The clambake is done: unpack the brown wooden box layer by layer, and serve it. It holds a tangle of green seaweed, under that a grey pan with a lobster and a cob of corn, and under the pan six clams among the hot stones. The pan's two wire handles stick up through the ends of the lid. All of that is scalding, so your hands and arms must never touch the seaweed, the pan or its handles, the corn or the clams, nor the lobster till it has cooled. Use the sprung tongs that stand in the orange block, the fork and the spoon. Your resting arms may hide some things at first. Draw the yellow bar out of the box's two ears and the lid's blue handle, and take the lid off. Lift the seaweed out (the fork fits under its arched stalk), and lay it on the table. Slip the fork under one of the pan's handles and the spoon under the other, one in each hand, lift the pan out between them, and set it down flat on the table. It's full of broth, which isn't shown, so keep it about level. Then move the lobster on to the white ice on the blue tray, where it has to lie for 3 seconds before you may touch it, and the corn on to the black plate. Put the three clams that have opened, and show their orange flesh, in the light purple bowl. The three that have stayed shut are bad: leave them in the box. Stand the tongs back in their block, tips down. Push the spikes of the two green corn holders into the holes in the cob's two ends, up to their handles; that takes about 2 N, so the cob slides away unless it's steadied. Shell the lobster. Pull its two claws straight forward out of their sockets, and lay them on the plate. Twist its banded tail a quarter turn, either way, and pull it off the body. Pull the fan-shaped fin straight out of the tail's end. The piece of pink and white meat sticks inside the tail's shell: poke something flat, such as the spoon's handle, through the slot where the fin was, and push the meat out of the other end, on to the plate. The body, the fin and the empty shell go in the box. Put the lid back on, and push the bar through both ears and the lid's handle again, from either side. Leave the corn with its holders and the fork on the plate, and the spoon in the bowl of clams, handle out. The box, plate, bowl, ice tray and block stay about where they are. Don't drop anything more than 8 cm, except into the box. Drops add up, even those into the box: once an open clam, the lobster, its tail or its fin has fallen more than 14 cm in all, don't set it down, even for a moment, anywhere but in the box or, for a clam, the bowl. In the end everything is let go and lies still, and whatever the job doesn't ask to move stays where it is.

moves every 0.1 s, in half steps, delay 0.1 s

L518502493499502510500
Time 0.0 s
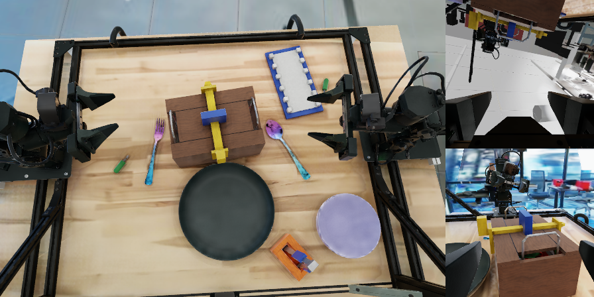C575 R549640305400502507507500600080 L443635307596495529473526593080

L537506484499504520500
L566504471500508534489
L586504462500512546489
L609510454499514558484
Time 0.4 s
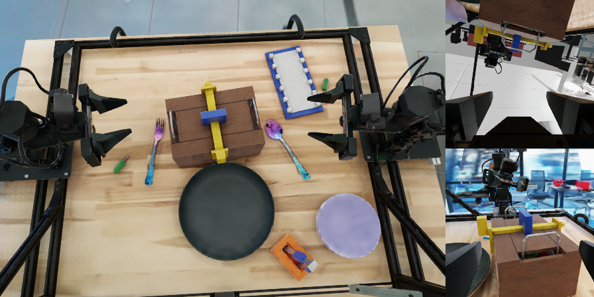C575 R549640305400502507507500600080 L455635302596517524473520594071

L619516450501514566490
L621518446500516568485
L619518446500516568490
L609514454499514562487
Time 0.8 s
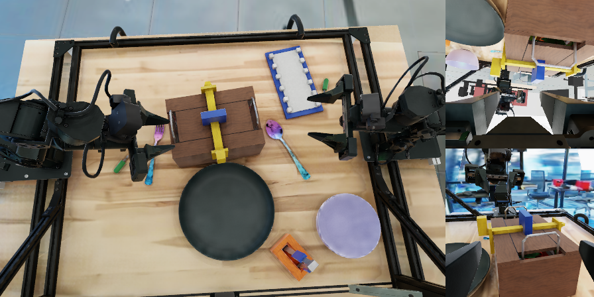C575 R549640305400502507507500600080 L476639293582555516476509597055

L598514457499512556492
L570510470500510540493
L547506480501506528500
L520504491499502514500
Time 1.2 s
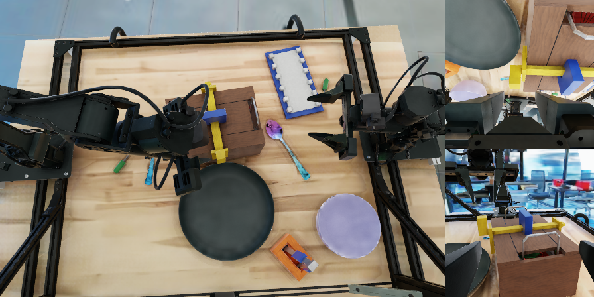C575 R549640305400502507507500600080 L493642285559580509481502598043

L506502496
L500502500
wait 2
L514524501
L528542501500502498500
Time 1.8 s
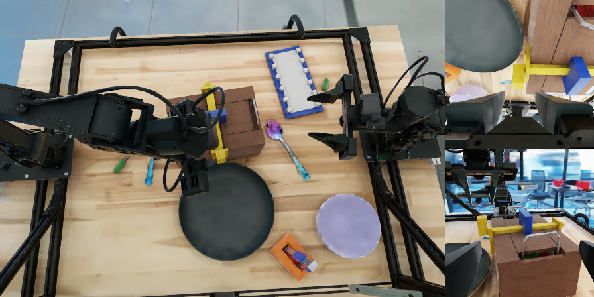C575 R549640305400502507507500600080 L495642285556582509482502598042

L532552504
L530550504
L518528501502500500460
L506512500502500500460
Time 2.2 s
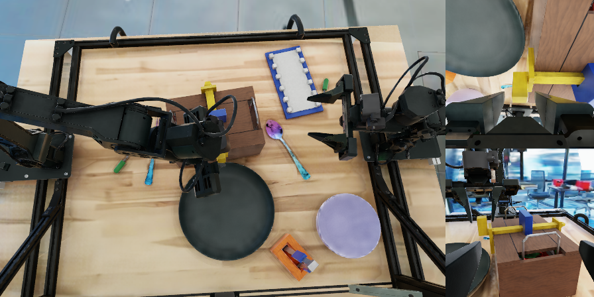C575 R549640305400502507507500600080 L501652285556582509483502598029

L500500502500500500471
L500500500500500500480
L500500500500500500480
L500498498500500500480
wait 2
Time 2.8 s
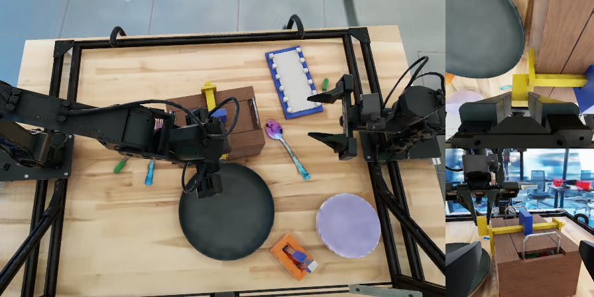C575 R549640305400502507507500600080 L501652285556582509483501598021

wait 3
L503500476
L509498448
L514498415
L517500397
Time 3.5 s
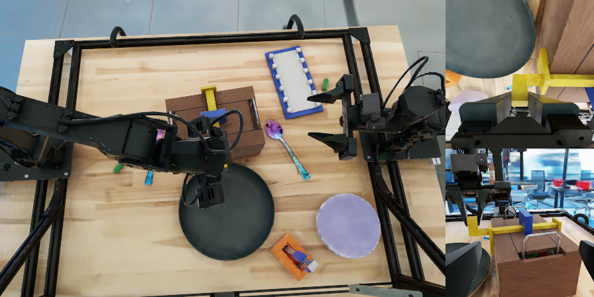C575 R549640305400502507507500600080 L503652278556582509483501599021

L518498389
L518498387
L518498387
L516498387498500500490
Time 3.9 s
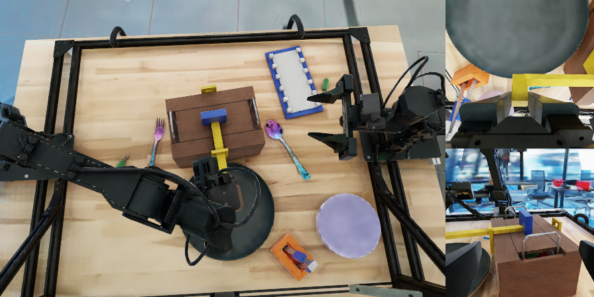C575 R549640305400502507507500600080 L506652256556582509483501599021

L515496397
L515496403
L492502427
L469508446500502500490
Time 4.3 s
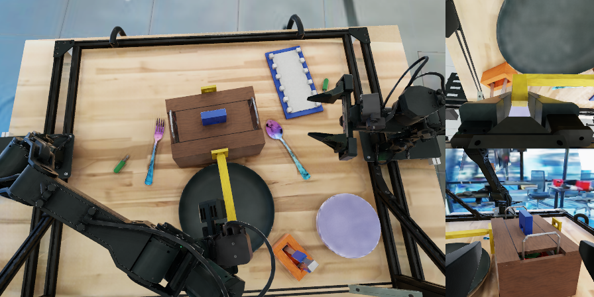C575 R549640305400502507507500600080 L509652235556582508483501599021

L429520448500508502490
L399526443500510502490
L380544462500512502490
L378556488500514500490
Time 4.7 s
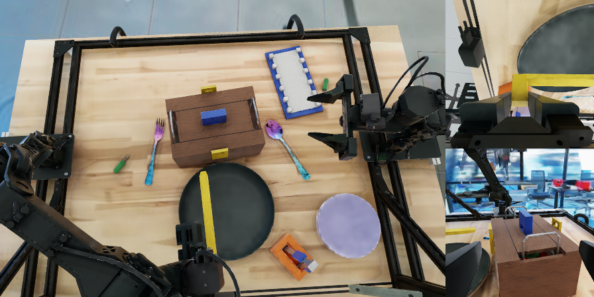C575 R549640305400502507507500600080 L493656224556583506488501599021

L389568520500514500490
L396572539500512500490
L418574540500508500490
L434572535500508500490
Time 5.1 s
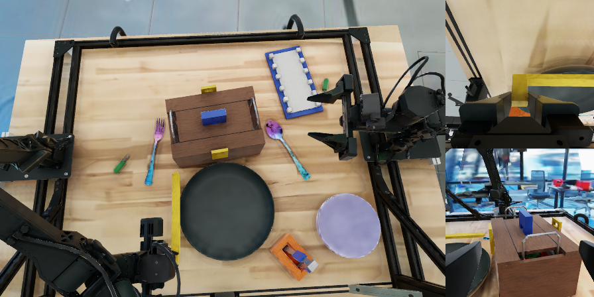C575 R549640305400502507507500600080 L470671230556583500497501600021

L465558520
L485548509
L498524500500500500522
L498510500502500502522
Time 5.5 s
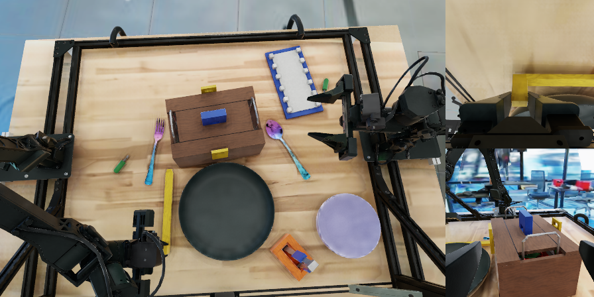C575 R549640305400502507507500600080 L465680232556583499500502600023

L500500500500500500518
hold
L498504502
hold
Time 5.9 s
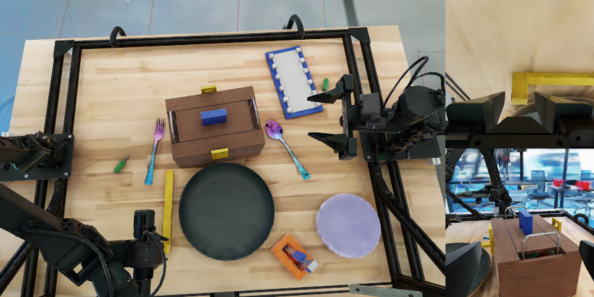C575 R549640305400502507507500600080 L465680232556583499500502600041

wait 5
L494482500
L490462501
L499456518
L508460538500498502500
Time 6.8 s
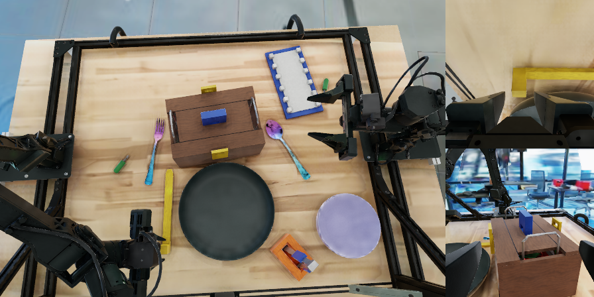C575 R549640305400502507507500600080 L464676232556583499500502600041

L521460567502496504500
L528456582500494504500
L533458592500494504500
L533458594500494504500
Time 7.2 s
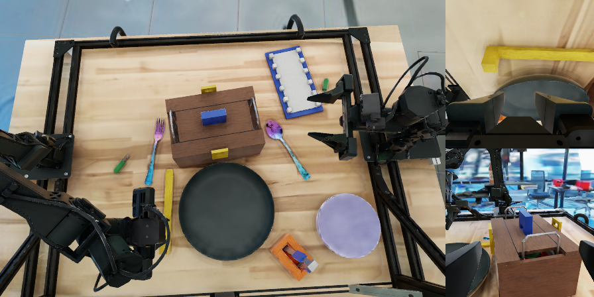C575 R549640305400502507507500600080 L468668246554584501496502600041

L535458598502494504500
L537458600500494504500
L539458600500496504500
L539460600500496504500
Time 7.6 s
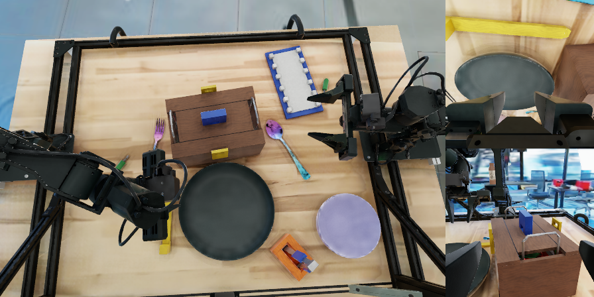C575 R549640305400502507507500600080 L476659266552585503492502600041

L539458604500494504500
L541456604500494504500
L539460600500494504500
L535464594500494504500
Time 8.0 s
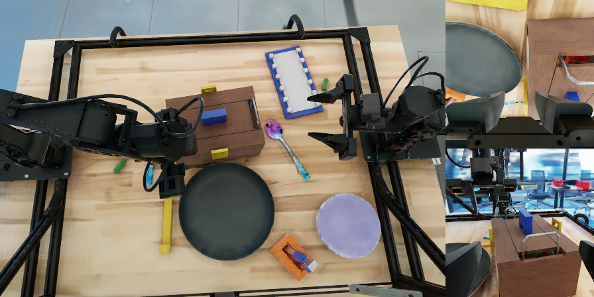C575 R549640305400502507507500600080 L485650289549587505487502599041

L533466590502494504500
L533464590
L528472570500498502500
L521478551500496502500
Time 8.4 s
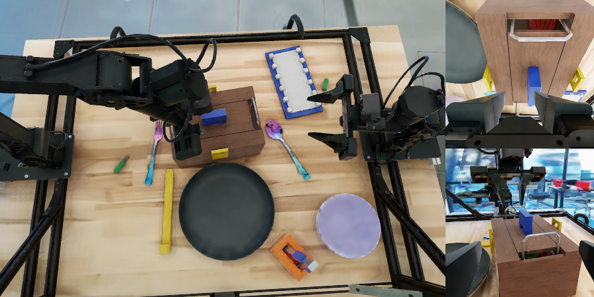C575 R549640305400502507507500600080 L490644305547588507484501599041

L509492520
L502498506
hold
hold
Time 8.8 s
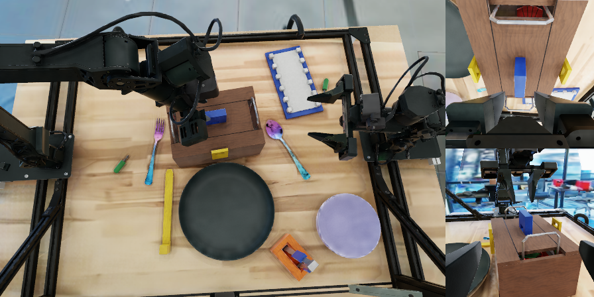C575 R549640305400502507507500600080 L492642309546588508482501598041

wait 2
L512524503
L522548505
L526558505
L524554505
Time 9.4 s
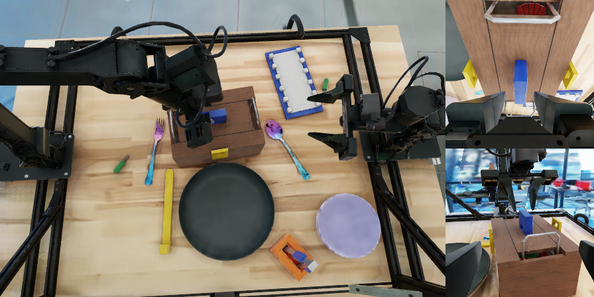C575 R549640305400502507507500600080 L495650310546588508482501598041

L514530503500500500460
L504512502500500500460
L500498500500500500472
L500500500498500500483
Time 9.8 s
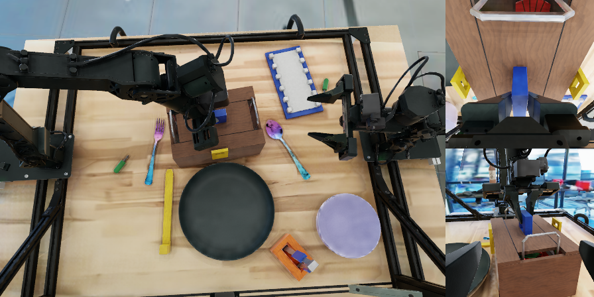C575 R549640305400502507507500600080 L497654310546589508482501598018

L500498500498500500483
L500498500500500500483
hold
hold
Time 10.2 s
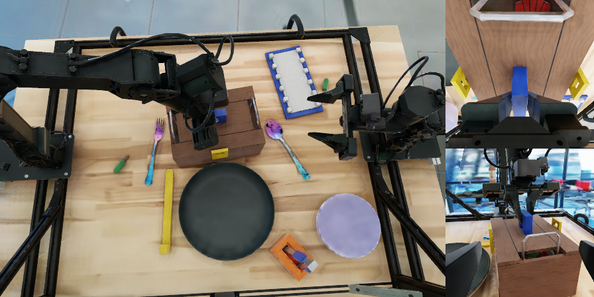C575 R549640305400502507507500600080 L497654310546589507482501598018

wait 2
L500476500
L500454500
L500430500
L500418500
L483436511
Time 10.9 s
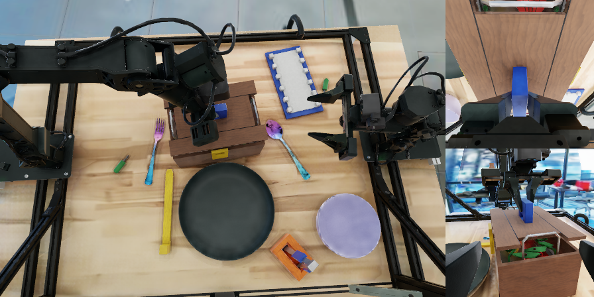C575 R549640305400502507507500600080 L497644310546589507483501598018

L467456520
L436476543500502500490
L413482556500506500490
L396492569
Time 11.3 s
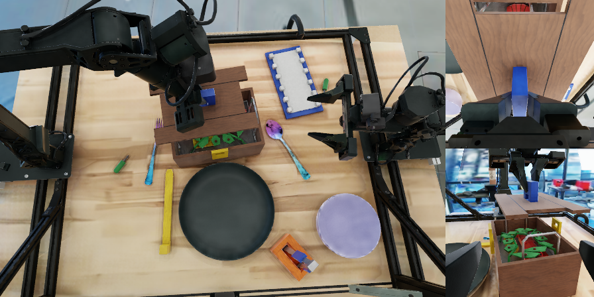C575 R549640305400502507507500600080 L488636316546589506483502599018

L394498569502506500490
L394516569
L396528569500506500490
L400546567500506500490
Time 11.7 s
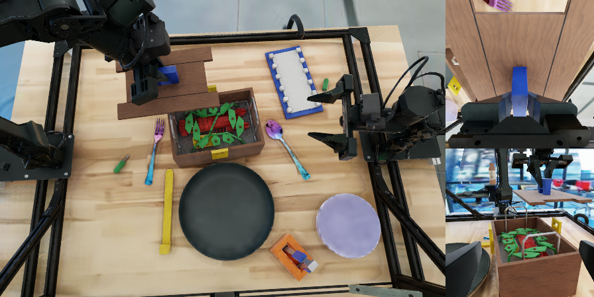C575 R549640305400502507507500600080 L467637330546589505486501599018

L405558563502506500490
L411572557
L415578556500504500490
L421578552500506500490
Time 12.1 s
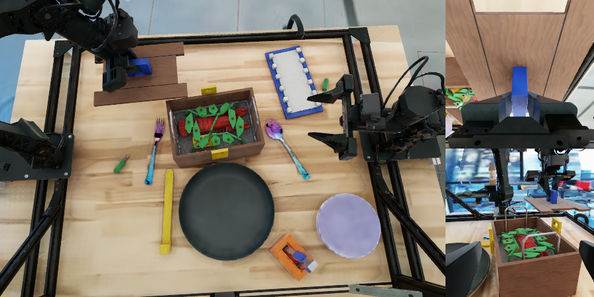C575 R549640305400502507507500600080 L448649342546589504489501599018

L427578548
L436578543500504500490
L440574541500504500490
L448570535
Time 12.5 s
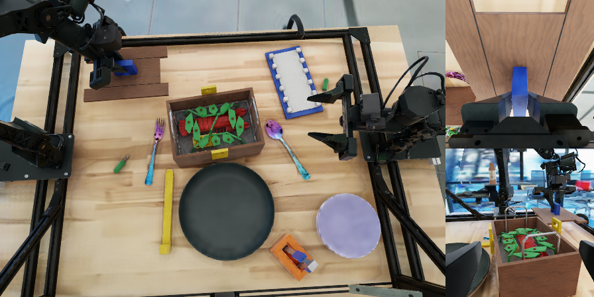C575 R549640305400502507507500600080 L433664352546589502492502600018

L456568530500504500490
L477556517
L492544506
L500522500500500500523
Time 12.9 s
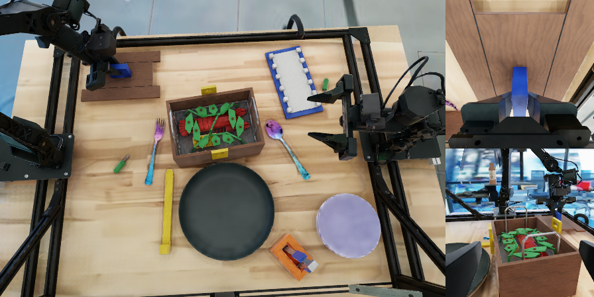C575 R549640305400502507507500600080 L426677356546589501495501600018

L500506500500498500523
L502498500500500500519
hold
hold
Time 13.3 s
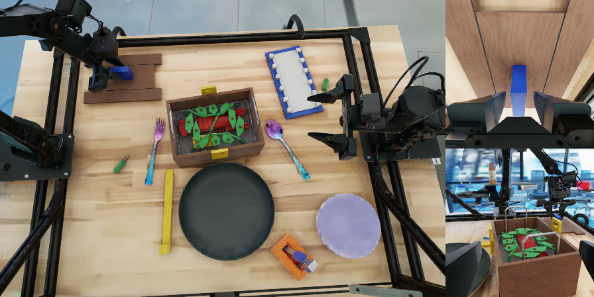C575 R549640305400502507507500600080 L427678356547588501494502600039

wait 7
L494478500
L488456499
L492452492502494498495
L497462480500490496495
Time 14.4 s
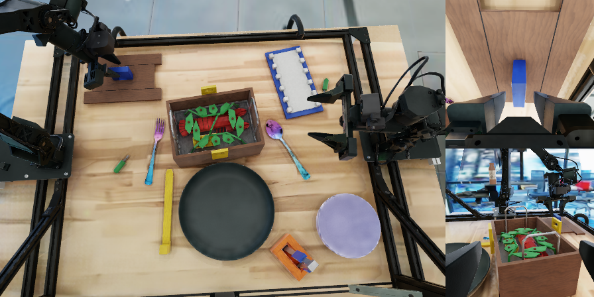C575 R549640305400502507507500600080 L425673356546589502494501600039

L512484461502478494493
L523500441504468492500
L535512414507452486500
L539512398511440485500
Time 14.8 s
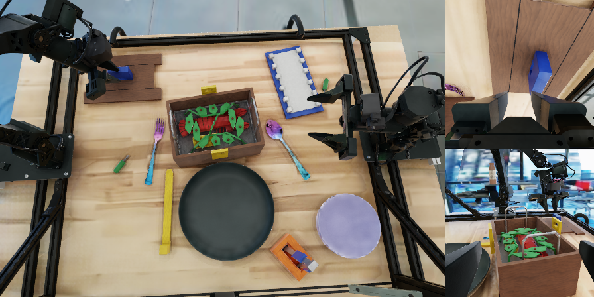C575 R549640305400502507507500600080 L428670347549586512477499597032

L546514386511432483500
L544514386511430483500
L542514388511432483500
L526506431507458486500
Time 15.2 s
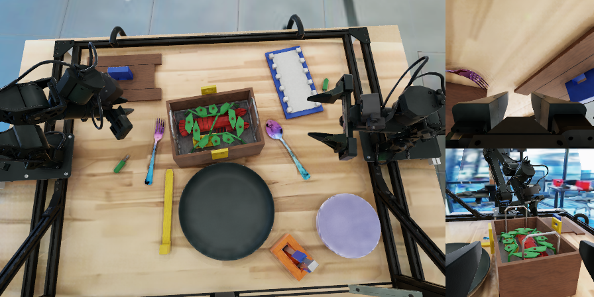C575 R549640305400502507507500600080 L438674322543579544432496573031

L526504429509456486500
L535512404509446488500
L546508380513432483500
L537508396513436485500
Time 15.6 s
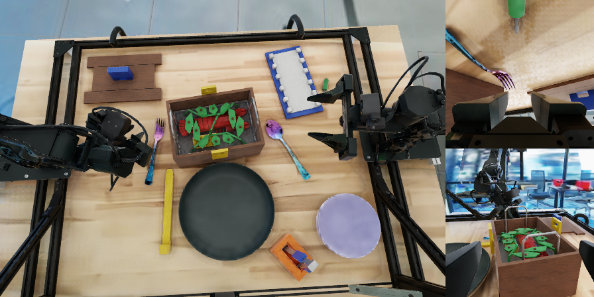C575 R549640305400502507507500600080 L445675307533572561413498549031

L533506406513444489500
L521506435510460495500
L516504455506474496500
L507502480504490500500
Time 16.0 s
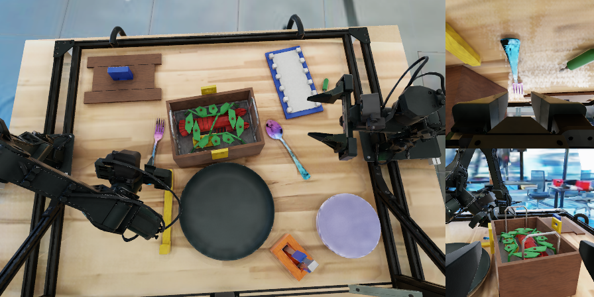C575 R549640305400502507507500600080 L450677290514565575401501517031

L502498492
hold
hold
hold
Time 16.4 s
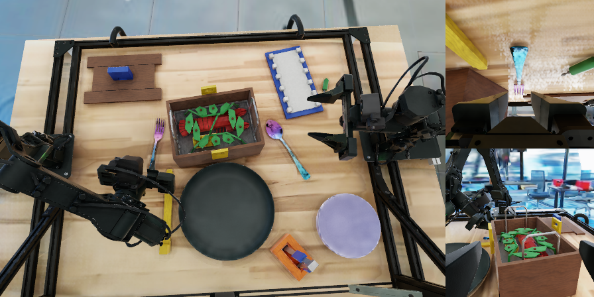C575 R549640305400502507507500600080 L451677288512565575401502514031

L501514512
L505528522
L506536532
L506540534
L505530528
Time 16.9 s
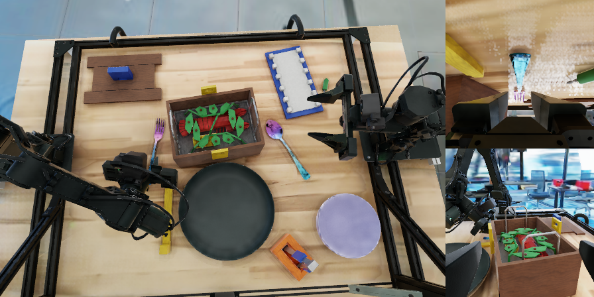C575 R549640305400502507507500600080 L452683294512565575401501514031

L503518518
L502506506500500500468
L500504502500500500468
L500500500500500500481
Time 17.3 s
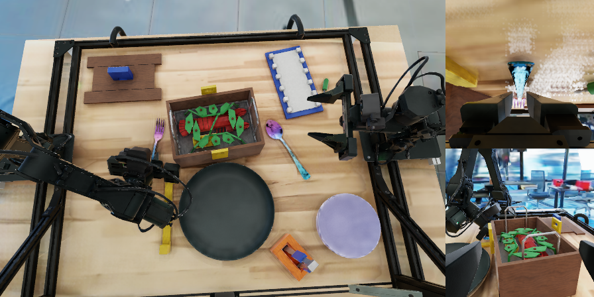C575 R549640305400502507507500600080 L452686296511565575401501514013

L500500500500500500493
L500500500500500500493
L500500500500500500493
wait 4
L498482502
L498462502498504500493
L494438508496522502493
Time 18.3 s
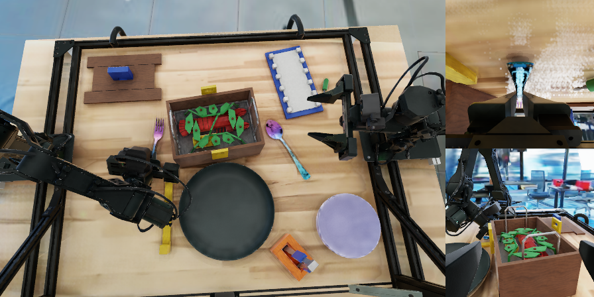C575 R549640305400502507507500600080 L452682296512565575401502515008

L487422511494538504493
L479402517494560506493
L477388519492572506493
L477388527492582508493
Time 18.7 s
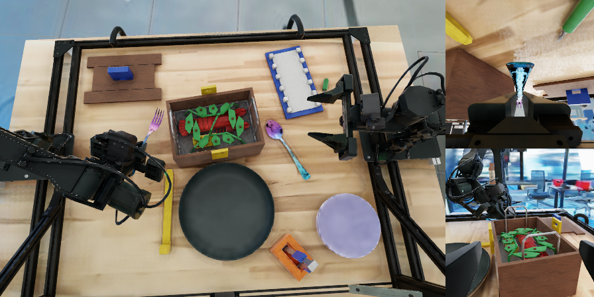C575 R549640305400502507507500600080 L449663299536570562414500550008

L482388533491588510493
L497408550493592512493
L511422563495594512493
L532452582497592512493
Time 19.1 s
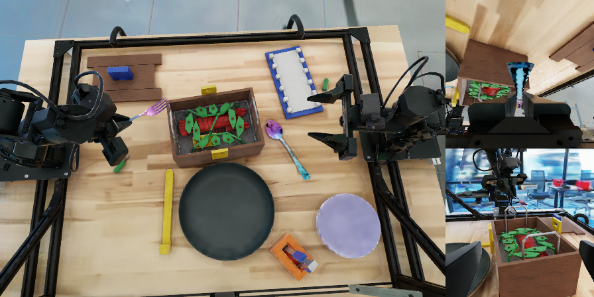C575 R549640305400502507507500600080 L447646307556576532451499587008

L547474595497592512493
L564502587501590514493
L572524572501590516493
L572532540503578512493
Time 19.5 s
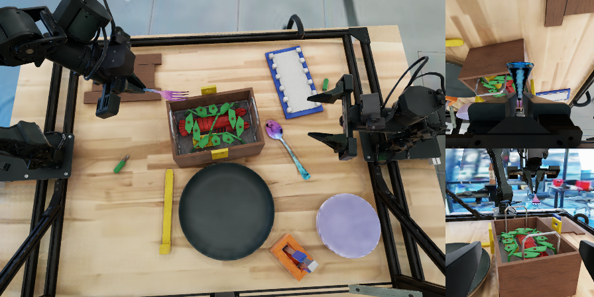C575 R549640305400502507507500600080 L457643324556582493513500599008

L567538518503568510493
L552532501504548508493
L536524496502532506493
L516510495502514502493
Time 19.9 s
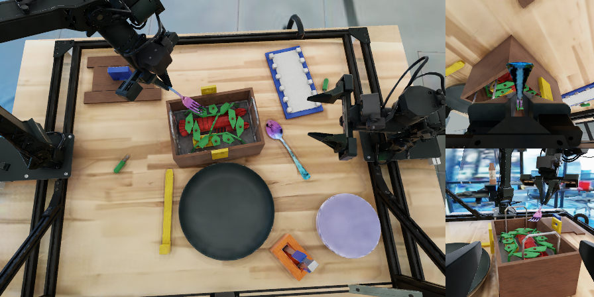C575 R549640305400502507507500600080 L469650328543586473553500585008

L504504498
hold
hold
hold
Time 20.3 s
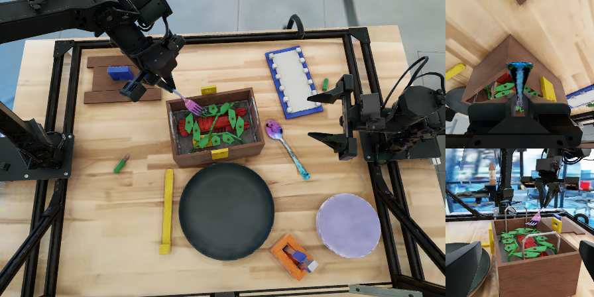C575 R549640305400502507507500600080 L470651327541587471556501583008

hold
R500512496496508492495 L508506494505500510493
R500526492491516485495 L516510491513500521493
R503542488481534473487 L523512487515500523493
R503554482476544465490 L523510485513500519493
R505568478472556456482 L533504480506500508493
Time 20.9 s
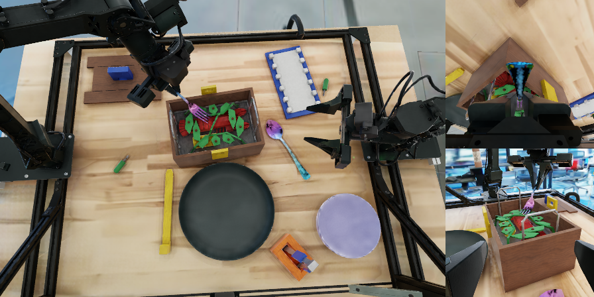C575 R549647303404517521522506597070 L474653325530593478556501583008

R505586472469560450487 L542502472
R508590470467562446480 L535500478498500498493
R508590470465562446486 L525500483496500496493
R506580470471552450483 L508500494487500481493
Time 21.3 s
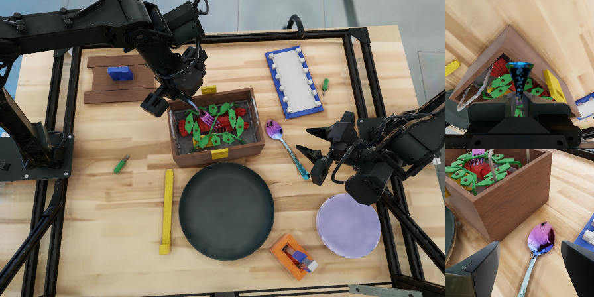C575 R551663298432555549563509577047 L480653321529594479556501583008

R505570472474546457490 L500502500478500467493
R505550480482532469491 L496498504478500467493
R505532488487522479495 L496490502481502473493
R502514494494510492500 L498464498491502485493
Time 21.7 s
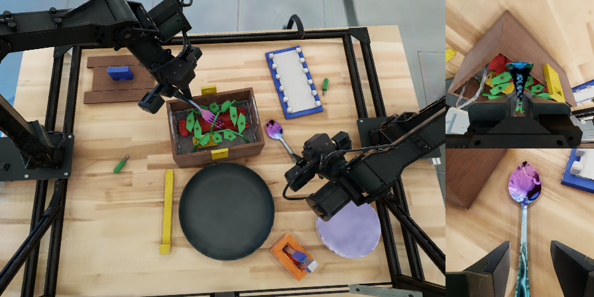C575 R552676293466578553584499554030 L480653321547582467556501583008

R500504498 L500440498496500494493
L500414498
L498408500
L498424500
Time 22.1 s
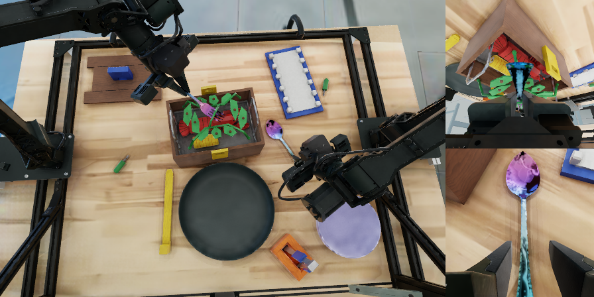C575 R552676293468579553585499552030 L480638321549580466556501583008

L500444498
L500474500
L500492500
hold
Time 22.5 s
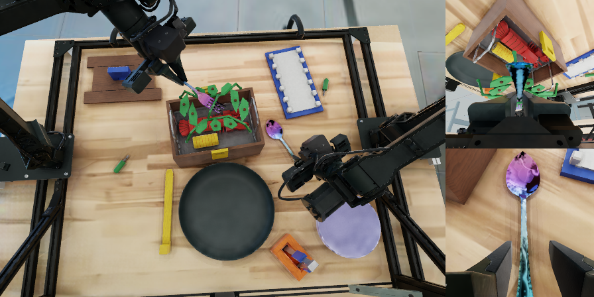C575 R552676293468579553585499552030 L480631321549580466556501583008

hold
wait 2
R494516504 L489492487500504500493
R487532509 L477484477500506500493
R485544517 L456482454500510500493
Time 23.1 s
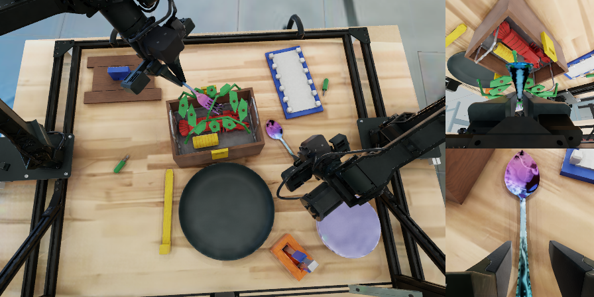C575 R551679294468579553585499552030 L478630319549580465557501582008

R485546523500498502500 L441482437500512500493
R487534517 L430488422500514500493
R491522512 L424492416498514500493
R498510504500500500470 L422498416498514500493
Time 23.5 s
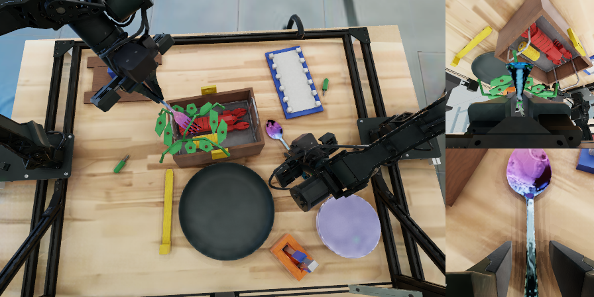C575 R549686297467578553585500553030 L467627307546580461563501577007

R502504502500500498470 L420500416500514500493
R500500500500500500482 L422504416500514500493
R498500500500500500493 L420506416500514502493
R500500500500500500493 L422514418500514502493
